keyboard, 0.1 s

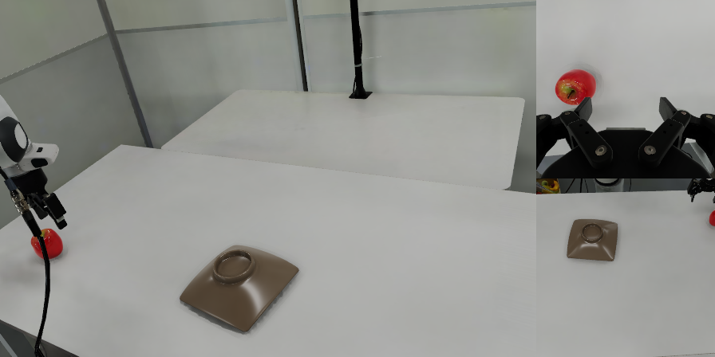R -659 600 914, 0 100 5, 80 3 -60, 89. Camera 744, -9 52 85, 98 18 0

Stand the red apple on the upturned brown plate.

> a8 f1 w3 x1
